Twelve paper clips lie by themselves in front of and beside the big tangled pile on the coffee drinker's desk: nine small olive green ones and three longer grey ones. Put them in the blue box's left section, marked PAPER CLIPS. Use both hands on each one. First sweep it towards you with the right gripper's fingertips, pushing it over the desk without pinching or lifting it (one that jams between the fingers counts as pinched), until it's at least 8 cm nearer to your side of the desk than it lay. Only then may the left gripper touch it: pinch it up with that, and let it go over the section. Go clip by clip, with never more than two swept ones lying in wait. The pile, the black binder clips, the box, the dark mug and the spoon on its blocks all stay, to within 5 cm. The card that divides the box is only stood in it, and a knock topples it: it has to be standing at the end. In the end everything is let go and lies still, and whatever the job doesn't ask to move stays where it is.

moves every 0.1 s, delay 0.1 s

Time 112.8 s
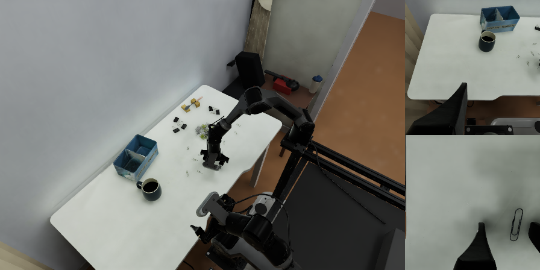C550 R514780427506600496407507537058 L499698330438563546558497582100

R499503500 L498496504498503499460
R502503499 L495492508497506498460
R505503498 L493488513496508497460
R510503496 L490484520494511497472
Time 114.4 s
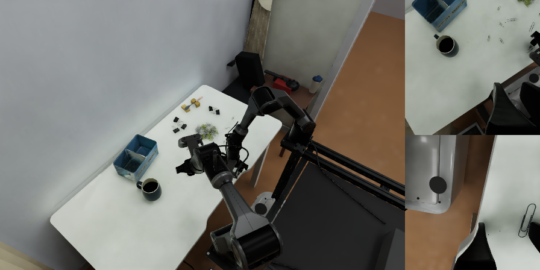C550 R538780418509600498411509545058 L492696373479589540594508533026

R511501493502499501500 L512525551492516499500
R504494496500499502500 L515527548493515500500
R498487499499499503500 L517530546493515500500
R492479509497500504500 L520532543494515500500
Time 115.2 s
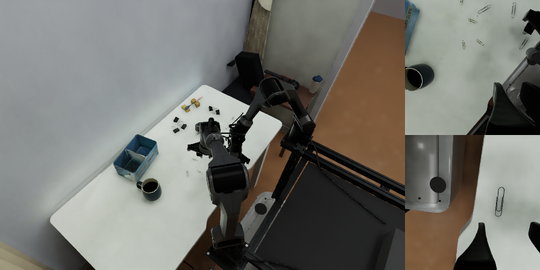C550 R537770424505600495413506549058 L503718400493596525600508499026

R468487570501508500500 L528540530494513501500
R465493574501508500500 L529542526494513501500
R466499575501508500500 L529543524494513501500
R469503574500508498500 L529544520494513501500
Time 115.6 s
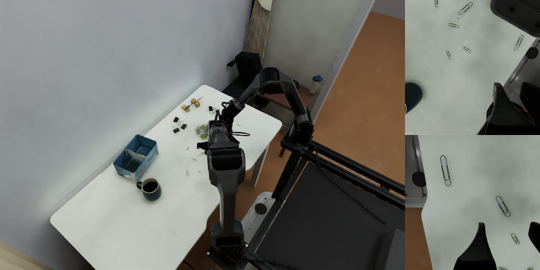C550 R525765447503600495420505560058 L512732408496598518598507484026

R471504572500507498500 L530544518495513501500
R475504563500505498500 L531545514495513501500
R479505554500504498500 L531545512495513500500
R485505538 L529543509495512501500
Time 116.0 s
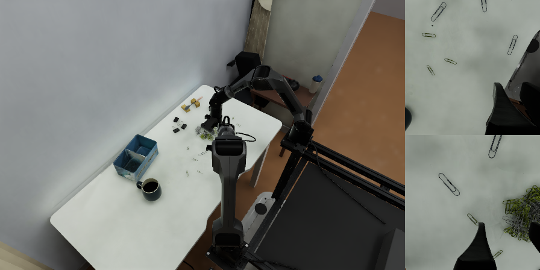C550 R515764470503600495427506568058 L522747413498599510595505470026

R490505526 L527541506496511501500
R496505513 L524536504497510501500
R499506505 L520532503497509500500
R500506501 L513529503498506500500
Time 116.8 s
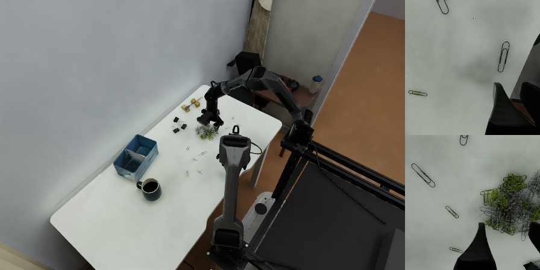C550 R511765479504600494429507570058 L532770413498600502590503456026

R500502500 L502516504
L502509503
L501504504
L501502503
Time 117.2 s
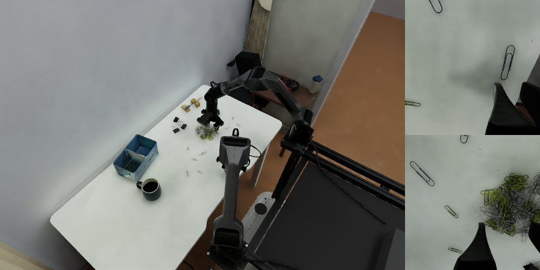C550 R511766479504600494428507569058 L533774413498600502590503456026

L501502503
L501502502
L501502502
L501502502
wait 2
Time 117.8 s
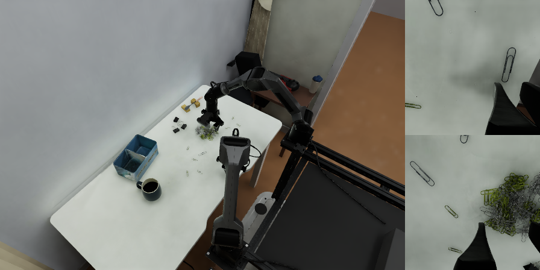C550 R511766479504600494428507569058 L533775414498600503590503456026

hold
hold
L502502502
L504504504501502500500
L507507507500504500500
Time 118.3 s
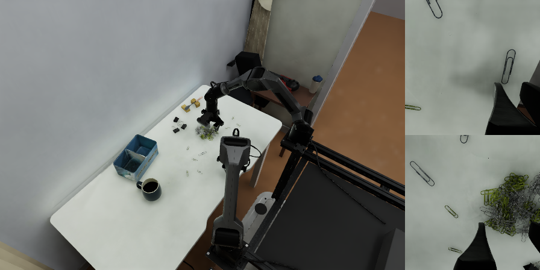C550 R511766479504600494428507569058 L533775414498600503589503455026

L509509510500505500500
L507510508500504500500
L505510504
L502509500
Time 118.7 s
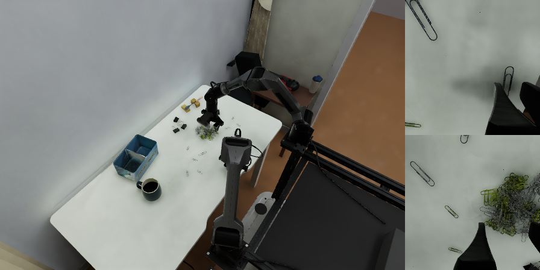C550 R511766479504600494428507569058 L536778418499600505587504451026

L501508498
L500506498
L500505500
L500505500
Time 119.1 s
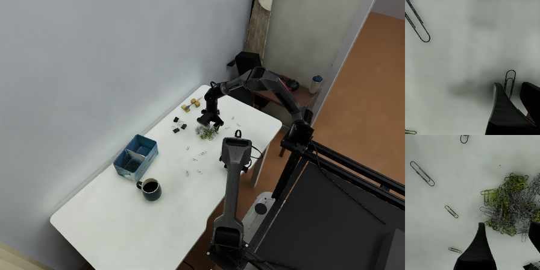C550 R511766479504600494428507569058 L536781418498600504587503451026

L500507499
L500506498
L500506498
L500506498
L500506497
L500506497
L499506497
L500506497
L500505497
L499505497
L499505497
L500505497
L500505497
L499505497
L499504497
L500503497
L500503497499501500474
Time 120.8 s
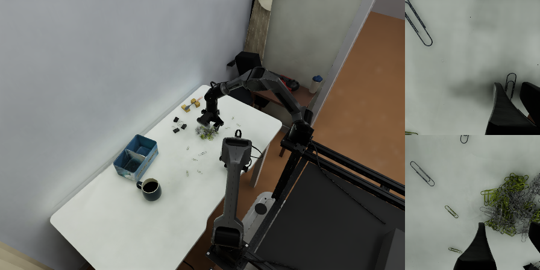C550 R511766479504600494428507569058 L536781419499600505587504451026

L499503497499501500474
L499497496498500500488
L499491495498500500492
L492483494498499500492
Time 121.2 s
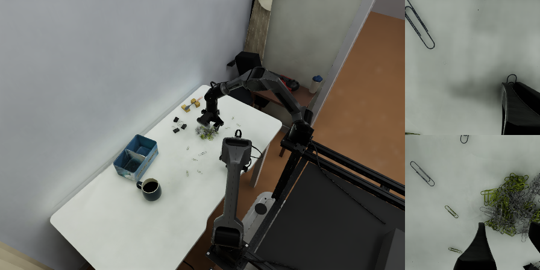C550 R511766479504600494428507569058 L536781419498600506586504449008

L484474494498499500492
L466471495
L452471497
L437472497499497500492
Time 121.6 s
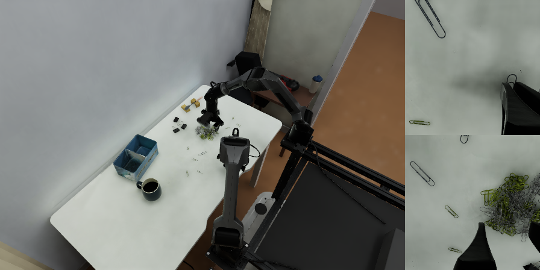C550 R511766479504600494428507569058 L531777418498600505586504448008

L428473495499497500492
L424472495
L423471494499498500492
R498501495500501500500 L424471495
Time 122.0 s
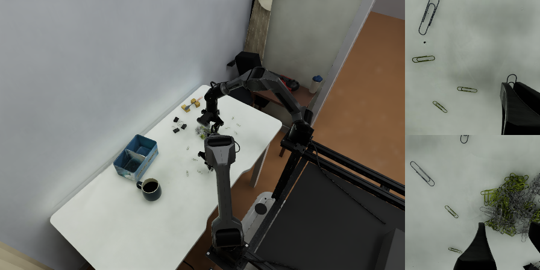C550 R511766479504600494428507569058 L507771418497600504587504451008

R496501490500502500500 L424469498500497500492
R492500479500505500500 L424468499
R489500469500507500500 L424467498
R485500455500511501500 L425468496500498499492
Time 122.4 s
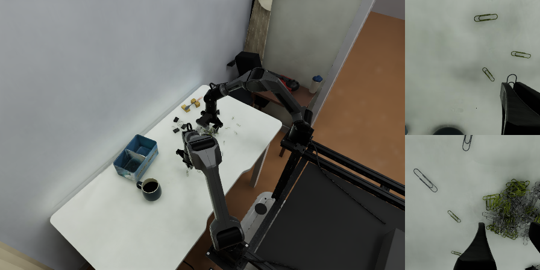C550 R510766475505600494429507570058 L481765418497600504588505453008

R482500447499515501500 L426471494
R480505443499517501500 L427475493498497498492
R479510443499518501500 L428477493498498498492
R480517452499516502500 L428478495502498501492
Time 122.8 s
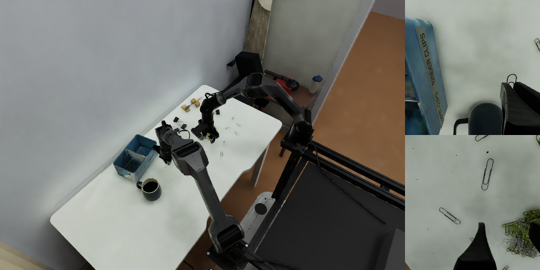C550 R505767458506600494439508579058 L455758419496600505589506455008

R483522462499513502500 L429480496506498505492
R487519476499510502500 L430483500509499508492
R489515484499507502500 L431486503511499509492
R491508492499505502500 L440488504511500510492
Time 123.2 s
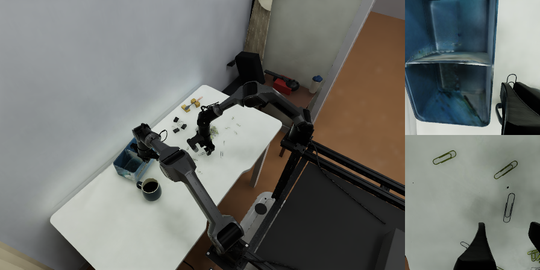C550 R501774446505600494449508585058 L430755420488598513589516457008

R492503496500503502500 L448490504511501511492
R494501499500503502500 L463491504509501509492
R495500499500502502500 L473490506508501508492
R495500499 L485489504506500505492
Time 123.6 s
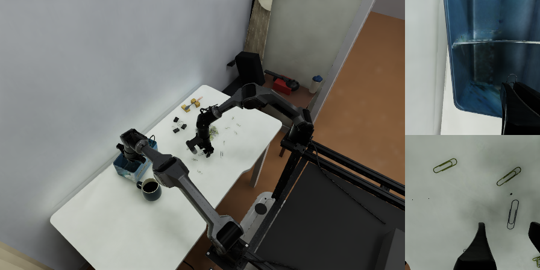C550 R501775445505600493451508587058 L414756420478595522586530458008

R495500499 L492488503504500502492
R496500500 L496489501
R497500500 L498489500
L498489499
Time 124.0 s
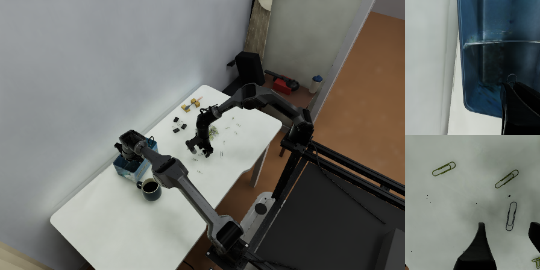C550 R500775445504600494451507587058 L412756422475594525584534458008

L498489498
L499490498
L500492499
L500493500
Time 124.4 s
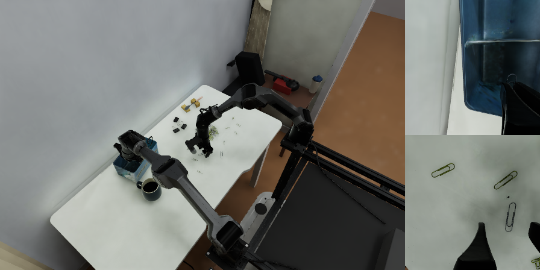C550 R499775445503600494451507587058 L411755421476594526585533459008

L500494500
L500495501
L500497501
hold
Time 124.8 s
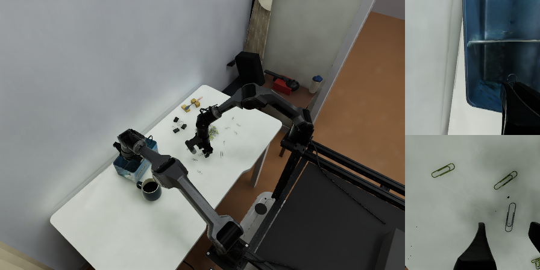C550 R499775445503600494451507587058 L411753421475593526585534459008

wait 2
R501504500 L501506499500499499492
R502507501 L502510499499498499492
R502512501 L502520499
R503515501 L503530499499498498492
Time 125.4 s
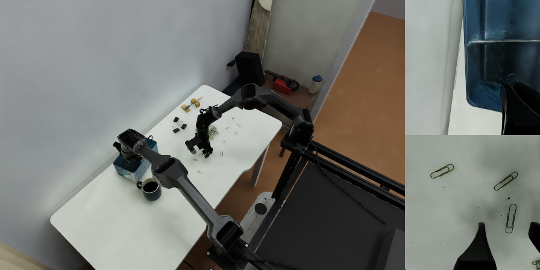C550 R499776445503600494452507587058 L411753421476593526585534460008

R503514501 L502539500
R503512501 L502544500
R504507498 L501537501
R505503495 L500528501
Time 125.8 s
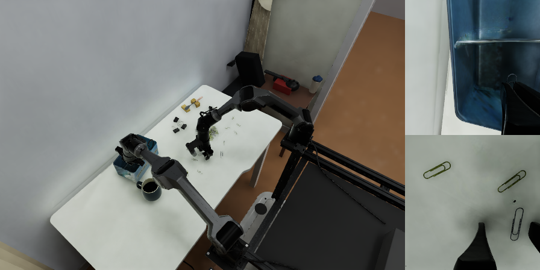C550 R500780445503600493452507587058 L412763421477594525586532460008

R506502490 L500516501500499500518
R509502487 L499506502501499501518
R512502482499503499500 L499500502501499501513
R515502478499506498500 L499497502
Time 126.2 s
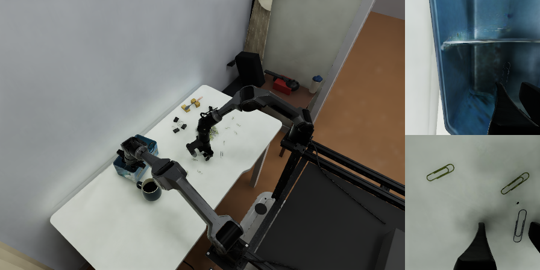C550 R500780443501600494452506588058 L413767420478594524586531460024

R518502474499505498500 L499489501
R521502470499503498500 L499481501
R523502468 L500473500
R524502467500499498500 L502469499
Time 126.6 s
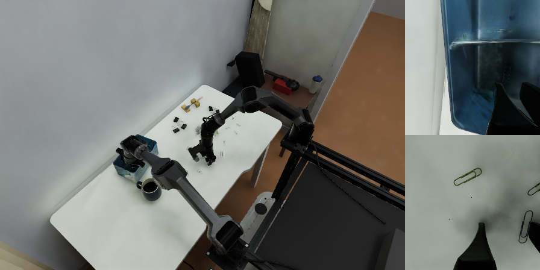C550 R504780435501600493456507590058 L412763421477594525586532460025

R525502468500496498500 L505472499499500499500
R525502469500494498500 L509476500498501498500
R524501474500493498500 L518485500496502496500
R523501477500493498500 L525491501495502495500
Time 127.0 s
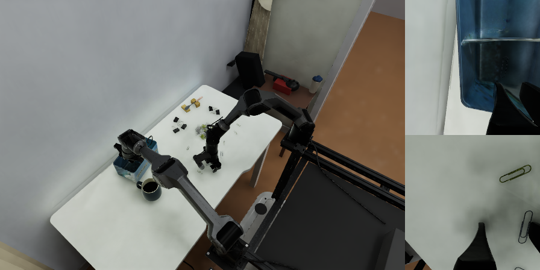C550 R509780425501600493452507588058 L413754420478595524586530459025

R519501483500495498500 L534497502493504494500
R516501487500496499500 L541502502492505492500
R511494494 L549507500491506492500
R508488499 L553510499490507492500
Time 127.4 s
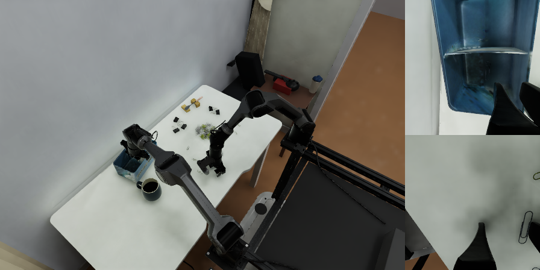C550 R514780419502600493448507585058 L423752421485597519586522453025

R504478510500497499500 L556513499490508492500
R500469521500496499500 L556515499490509493500
R499465540501492499540 L556517499491510494500
R499465554501490498540 L556518498492511495500
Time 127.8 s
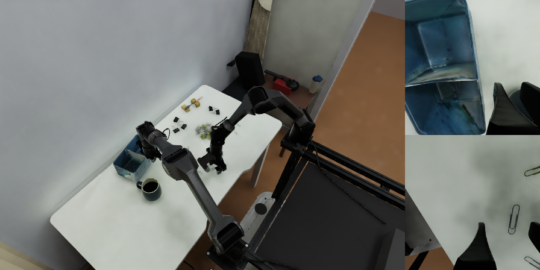C550 R513774421501600493446507584065 L441755421495599509582509443025

R497474568502486498525 L554518499495511498500
R495483577502483498506 L553518501498512500500
R492489581502481499500 L552518503500512501500
R491493583502481499500 L551518503501512502500
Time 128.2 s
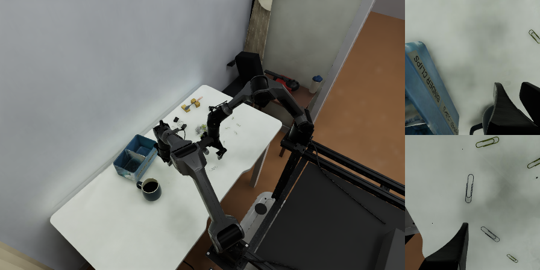C550 R510767443503600493436507576097 L460760419501600502574501433025

R493498580502481498500 L551518502501512502500
R495500578501482497500 L552518502501512502500
R497500567501485497500 L552518502501511502500
R499500558500488497500 L552518502501510501500
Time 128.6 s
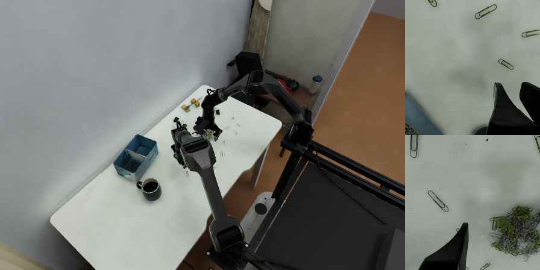C550 R506766469502600495423505564097 L478766419502600502565501424025

R502500541500491497500 L551518502502509501500
R503500529500493497500 L550517501502508501500
R505500515500495497500 L546516501501507501500
R505500507500497497500 L542514501501505501500
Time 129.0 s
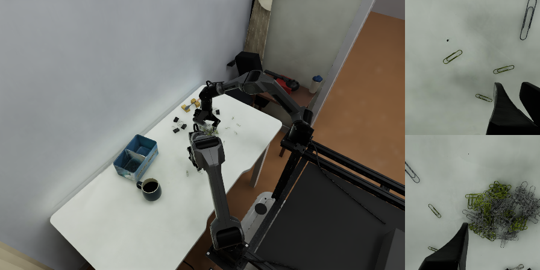C550 R504766482503600495419505558097 L495771419502600503556501417025

R506500503500498498500 L534513500501503501500
R506500502 L528513498
R506501502 L520512497
R506501502 L515512497
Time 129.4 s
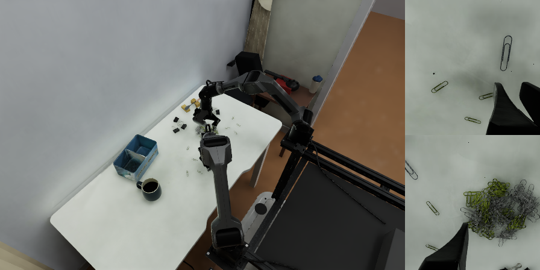C550 R504766483503600495418506557097 L506772420502600505553503415025

R506500502 L508511496
R505500501 L504510496
R503500500 L502510495
L501509495
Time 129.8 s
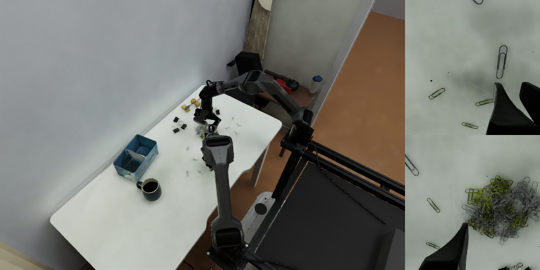C550 R505766484505600495417506556097 L509773421501600505554504416025

L501509495
L502509495
L502508496
L501505498
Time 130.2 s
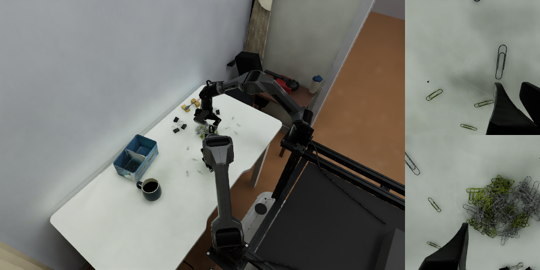C550 R505766484505600495417507556097 L509774420501600505553503415025

L500502500
hold
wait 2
L501502503
L503503505
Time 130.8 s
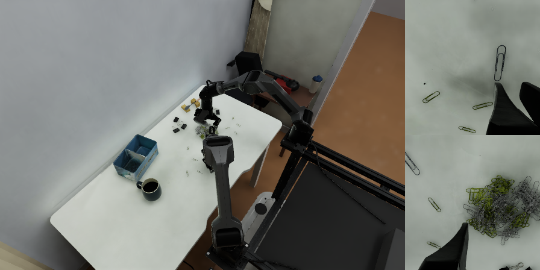C550 R505766484505600495417507556097 L509775419501600504553503415025

L506506511
L507508516500501500500
L507510515
L505512510
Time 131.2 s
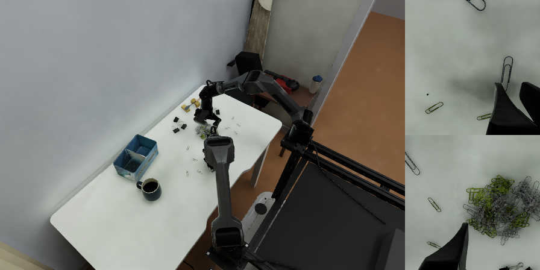C550 R505766484505600495417507556097 L511778423501600505553504415025

L503510504
L501508501
L500505500
L500505499
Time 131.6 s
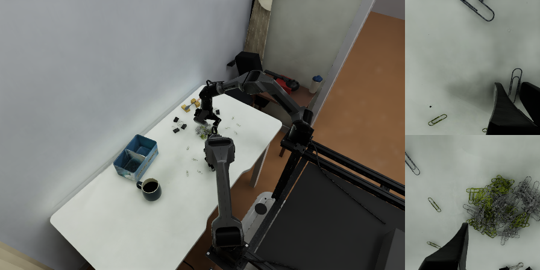C550 R505766484505600495417507556097 L512781425501600505552504415025

L500504498499500500474
L500504498499500500474
L500498496498500500488
L500492496498500500492
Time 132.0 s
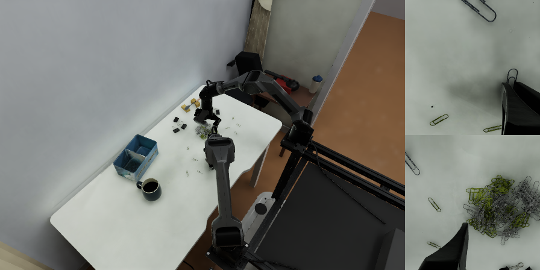C550 R505766484505600495417507556097 L511781425500600506552505415008

L493483495498499500492
L485474494499498500492
L467469494499495500492
L452469495500493500492
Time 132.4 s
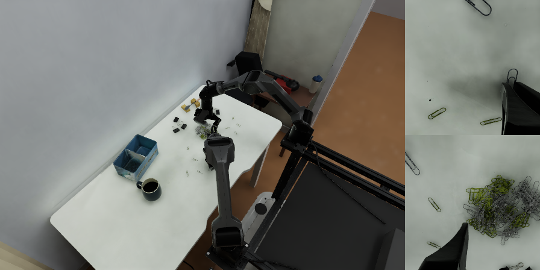C550 R505766484505600495417507556097 L510778424500600504553503415008

R497500496500499500500 L436469493500490500492
R494499491500498500500 L429469491501488500492
R488499481500494500500 L425467492501486500492
R481499473500491500500 L424465494502485500492
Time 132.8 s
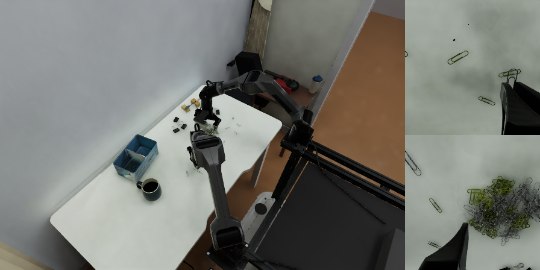C550 R505766482505600495417507555097 L490771421499600503563503423008

R473500461500486500500 L425464494501484500492
R469503453500482500500 L427463493501484499492
R469511450500480499500 L427465493501484499492
R470517450500479499500 L427469491501484499492
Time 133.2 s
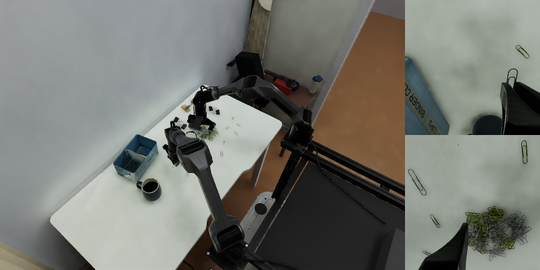C550 R496765470505600496409506541097 L464761419497600504577505436008

R476524459500482499500 L427476492503485501492
R482528467500485498500 L427480494506486503492
R488525480500490498500 L429484499510489506492
R493521487500494499500 L430487502511490508492
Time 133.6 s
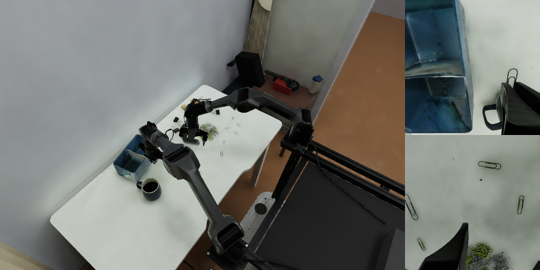C550 R488771456506600497403506522097 L439755418493599508587510451008

R497514494500497499500 L439491505511494509492
R498508498 L447493506511497509492
R499506499 L462494506509500508492
R500505499 L472494506508501507492
